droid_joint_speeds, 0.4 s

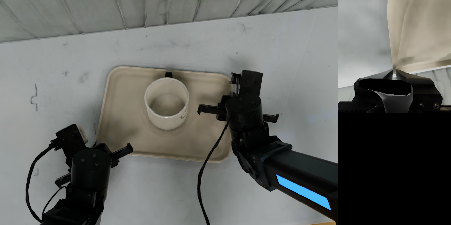R joints 14 126 58 26 16 24, 487 -163 32, 74 -6 -67, 21 97 15, 7. L joints -23 113 41 24 -16 -37, 402 151 46, 69 3 -73, -28 93 -23, 6. Camera 260 9 759, 27 -3 -96, -11 -99 0

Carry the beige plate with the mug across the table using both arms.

[0.07, -0.22, -0.41, 0.06, 0.44, 0.38, 1.00, 0.09, 0.10, 0.18, -0.02, 0.43, 0.40, 1.00]
